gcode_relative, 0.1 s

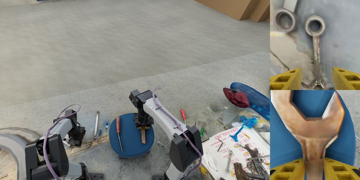R 243 -76 158, -5 -2 -100, 3 -100 2, 23. L 198 301 29, 0 -1 -100, 100 -3 0, 38. Camera -88 -35 837, 67 1 -75, 3 -100 1

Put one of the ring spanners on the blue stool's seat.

T1 G91 G1 X0.4 Y-0.2 Z-2.3 A0.1 B-0.1 C0.0 S0.0
T2 G91 G1 X-0.2 Y0.1 Z-2.8 A0.0 B0.0 C0.0 S39.1
